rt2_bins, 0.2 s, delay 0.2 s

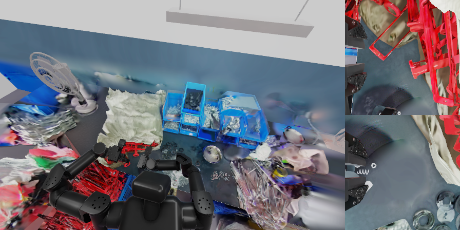R 400 115 22, 28 -9 -96, -28 -96 0, 20. L 378 308 139, 17 -3 -99, -17 -99 0, 26. Camera -48 -65 1234, 66 -2 -75, 1 -100 3

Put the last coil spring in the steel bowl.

0 128 128 128 128 128 127 245 128 128 128 128 128 128 175
